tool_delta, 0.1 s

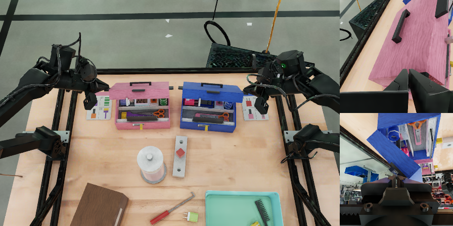R 258 839 473, -70 66 28, -37 -1 -93, 0. L -239 838 490, 72 66 23, 30 0 -95, 0. Camera 1033, -1 91 42, 100 1 0

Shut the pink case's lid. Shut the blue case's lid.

R524536507499516499500 L476537508499485500500
